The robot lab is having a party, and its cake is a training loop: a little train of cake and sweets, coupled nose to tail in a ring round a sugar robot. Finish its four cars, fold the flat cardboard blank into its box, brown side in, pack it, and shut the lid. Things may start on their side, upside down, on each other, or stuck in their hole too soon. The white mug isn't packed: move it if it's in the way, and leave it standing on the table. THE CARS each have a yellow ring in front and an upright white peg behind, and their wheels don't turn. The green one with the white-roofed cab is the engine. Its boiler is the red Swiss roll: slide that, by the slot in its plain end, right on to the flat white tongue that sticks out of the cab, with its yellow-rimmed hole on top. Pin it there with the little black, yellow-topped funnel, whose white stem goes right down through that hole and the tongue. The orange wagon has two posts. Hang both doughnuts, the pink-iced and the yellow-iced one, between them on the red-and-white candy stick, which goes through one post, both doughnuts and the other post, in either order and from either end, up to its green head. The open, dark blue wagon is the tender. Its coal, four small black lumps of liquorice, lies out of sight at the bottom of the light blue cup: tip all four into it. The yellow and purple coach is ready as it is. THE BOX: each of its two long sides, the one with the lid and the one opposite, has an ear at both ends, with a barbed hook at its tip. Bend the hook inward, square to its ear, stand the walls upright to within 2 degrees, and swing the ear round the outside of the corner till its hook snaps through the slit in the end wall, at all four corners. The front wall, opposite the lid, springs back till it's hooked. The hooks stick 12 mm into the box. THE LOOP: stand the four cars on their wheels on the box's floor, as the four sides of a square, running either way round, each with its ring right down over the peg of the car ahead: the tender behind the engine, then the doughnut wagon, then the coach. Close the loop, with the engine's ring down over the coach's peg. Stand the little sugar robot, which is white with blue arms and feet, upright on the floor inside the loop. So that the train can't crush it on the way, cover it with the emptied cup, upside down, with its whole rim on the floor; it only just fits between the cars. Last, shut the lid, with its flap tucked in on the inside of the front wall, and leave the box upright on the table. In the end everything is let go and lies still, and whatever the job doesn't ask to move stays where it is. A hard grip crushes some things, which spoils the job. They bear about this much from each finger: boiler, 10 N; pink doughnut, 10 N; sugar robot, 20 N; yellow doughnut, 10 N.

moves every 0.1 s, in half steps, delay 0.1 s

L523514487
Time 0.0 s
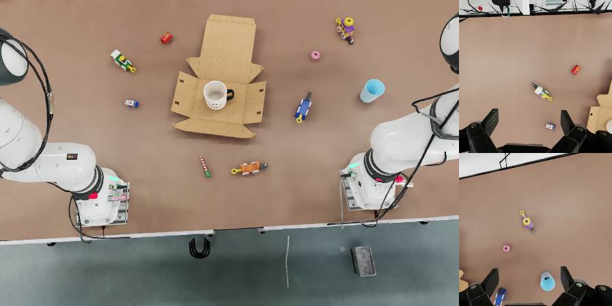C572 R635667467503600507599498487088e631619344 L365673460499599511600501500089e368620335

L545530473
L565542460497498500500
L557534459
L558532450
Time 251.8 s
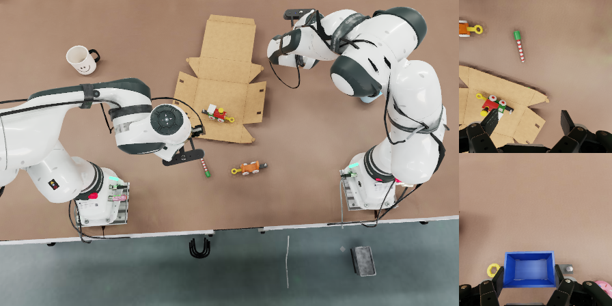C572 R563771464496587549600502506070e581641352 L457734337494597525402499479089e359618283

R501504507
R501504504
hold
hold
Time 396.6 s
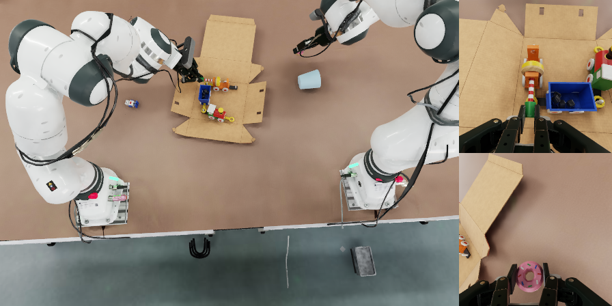C572 R567763446443581513575545549040e623626359 L465773418557582494489500401016e407635341

R433488476463536511500
R434488477463536511500
R432488481464538513500
R429488484464538513500
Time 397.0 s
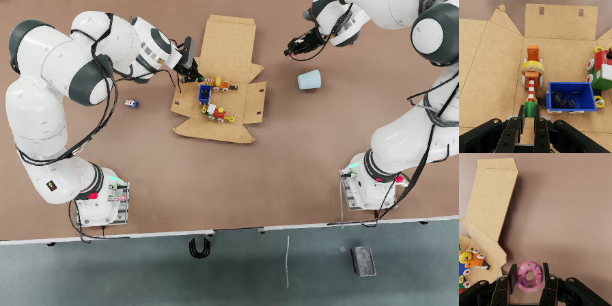C572 R557761441441581508580556523040e620625358 L465773418557582494489500401016e407635341

R426488486464538513500
R423488489465538514500
R421488490465540514500
R420490491465540514500
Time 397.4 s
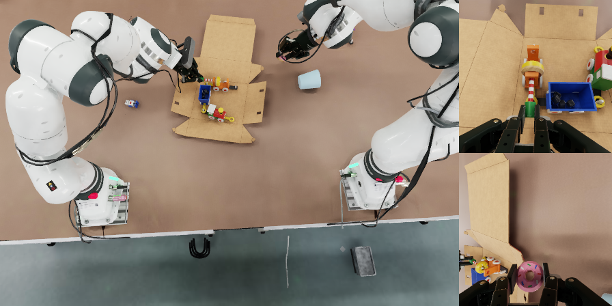C572 R549760436440580504580560500040e618625357 L465773418557582494489500401016e407635341

R418492493465542517500
R415494492463542518500
R414498493463542518500
R414502496462542517500
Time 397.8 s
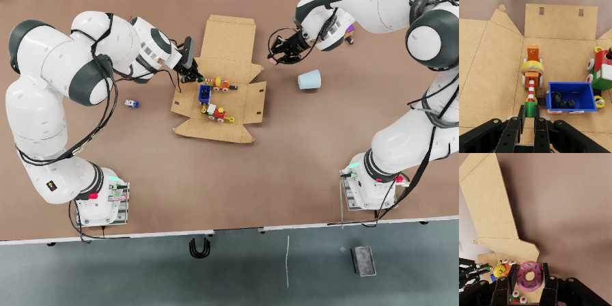C572 R538758431436577501573561470040e616625356 L465773418557582493489500401016e407635341

R412504497462542517500
R412508497462544517500
R410510499462544517500
R412514500462544517500
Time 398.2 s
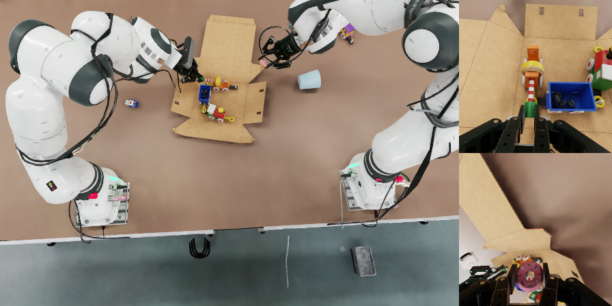C572 R528757427432574499562556445040e614626357 L465773418557582493489500401016e407635341

R412516500464544515500
R413518502464546515500
R413518502463546514500
R414520501464546513500
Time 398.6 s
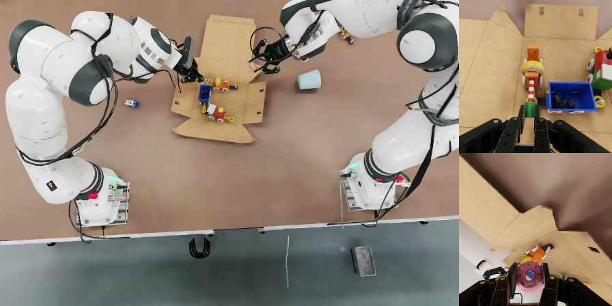C572 R518757423428569499545546424040e611628358 L465773418557582494489500401016e407635341

R416520502464546513500
R416522502464544513500
R417524501463544511500
R424526503466540511500
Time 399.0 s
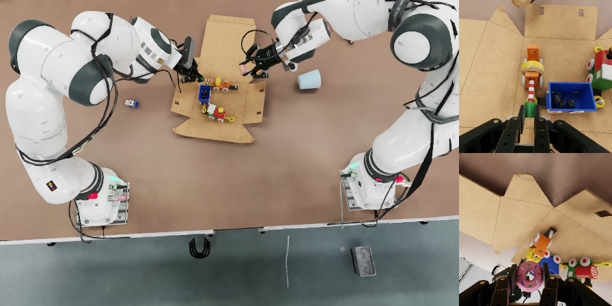C572 R508757419424565501527532409040e608630360 L465773418557582494489500401016e407635341

R429526507469538509500
R436528509472534509500
R441528508473534508500
R443528509476532508500
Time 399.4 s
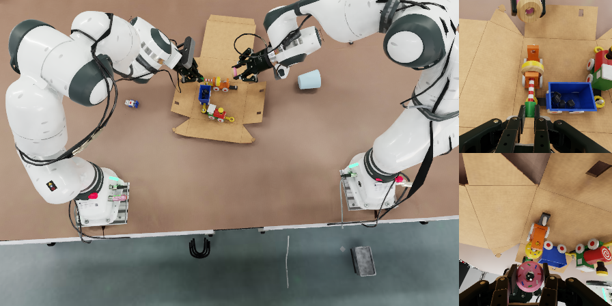C572 R499759416422562502511518402040e605633363 L465773418557582494489500401016e407635341

R448528508479530506500
R459526512485522504500
R463526511485520504500
R465524514487520503500
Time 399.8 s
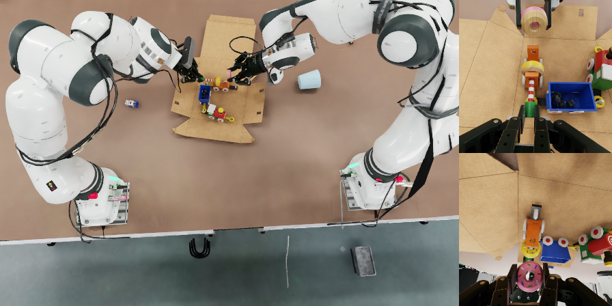C572 R494760415420560505501509400040e602635365 L465773418557582494489500401016e407635341

R467524513487520503500
R469528512488518501500
R470530510488516501500
R473532511490516503500
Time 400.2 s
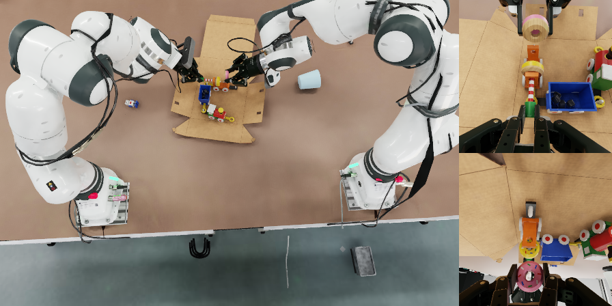C572 R492762414420559506496504400040e601637366 L465773418557582494489500401016e407635341

R474532512491514502500
R478528514493512501500
R481524515497510500500
R484520515497510500500
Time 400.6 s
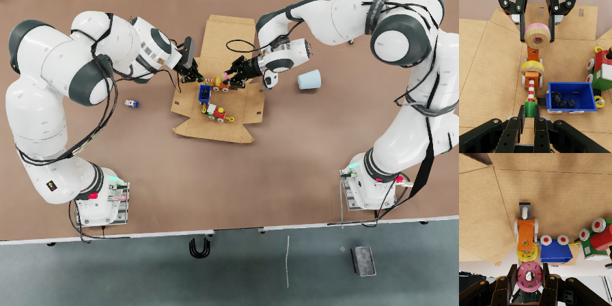C572 R490763414419559506493501400040e600638367 L465773418557582494489500401016e407635341

R485518514497508500500
R485516514499508498500
R485516514499508498500
R487516513500506500500
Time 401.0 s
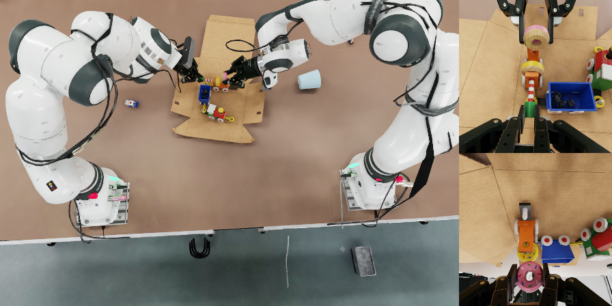C572 R490764414420559506492500400040e600639367 L465773418557582494489500401016e407635341

R489514509
R495510506
R500504503
R501496502
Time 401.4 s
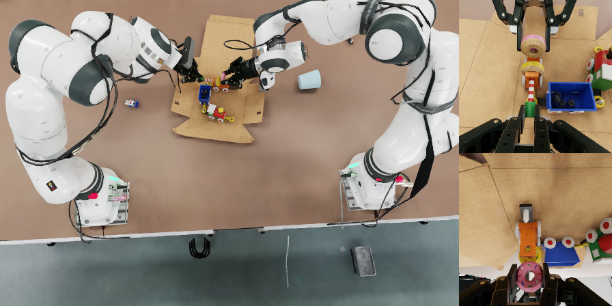C572 R488766415420559508489500401040e599641370 L465773418557582494489500401016e407635341

R503492500
R504492499
R504492499
R506494498
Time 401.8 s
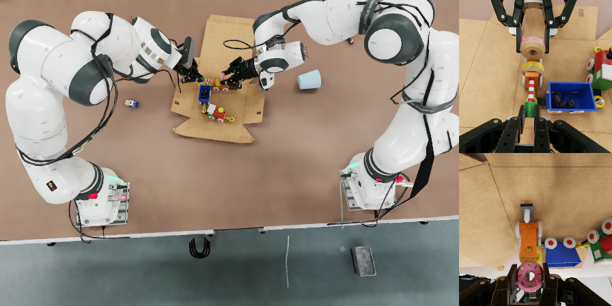C572 R488767416420559509489500401040e598642370 L465773418557582494489500401016e407635341

R506494498
R506494498
R506494498
R505494496
R505496496
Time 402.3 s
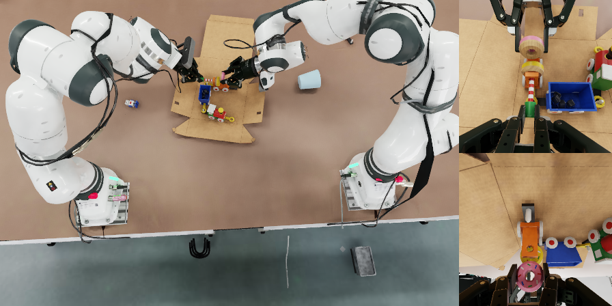C572 R488766416420559509489500401040e599642370 L465773418557582494489500401016e407635341

R504496495
R504498495
R504498495
R502498496
hold
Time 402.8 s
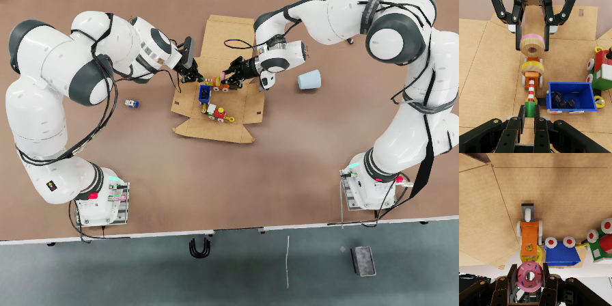C572 R488766416420559509489500401040e599641370 L465773418557582494489500401016e407635341

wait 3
R500508503
R499518506
R499528506
R499536506
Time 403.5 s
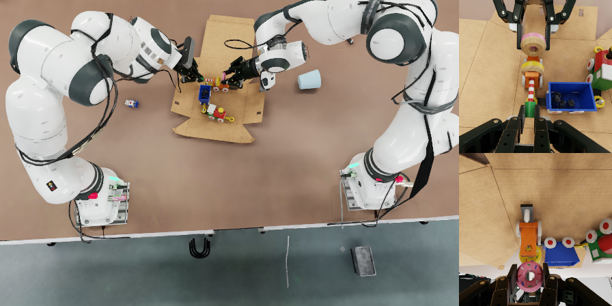C572 R489766415420560509489500401040e599641370 L465773418557582494489500401016e407635341

R498538507
R495540506
R492542506
R489540506
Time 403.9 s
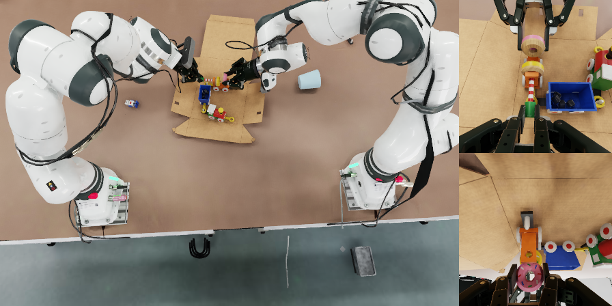C572 R490768415420560509489500401040e599642370 L465773418557582493489500401016e407635341

R488536507
R486536508
R486536511
R484534512
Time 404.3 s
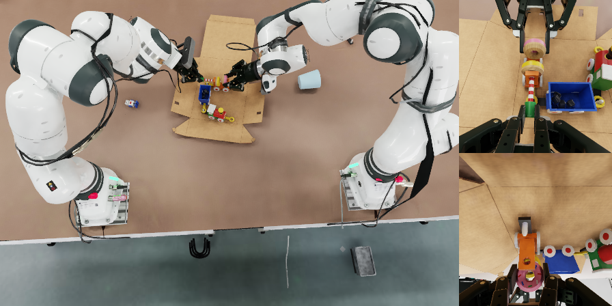C572 R490770415420559508489500401040e599643371 L465773418557582493489500401016e407635341

R484530512
R484528512
R484524512
R484524512
